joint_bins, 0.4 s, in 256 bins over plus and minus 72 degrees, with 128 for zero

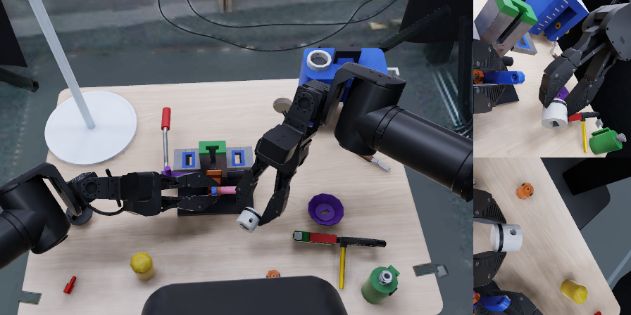R joints -75 -36 89 -74 -22 -19 86, 411 -54 89, -42 35 -84, 59 81 5, 37. L joints -52 50 -75 -85 20 -17 -32, 473 25 68, 23 -86 -45, -87 2 -49, 16. Camera 19 0 906, 54 -3 -84, -5 -100 0

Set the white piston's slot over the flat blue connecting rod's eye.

116 127 125 117 143 116 126 0 128 128 128 128 128 128 128 0
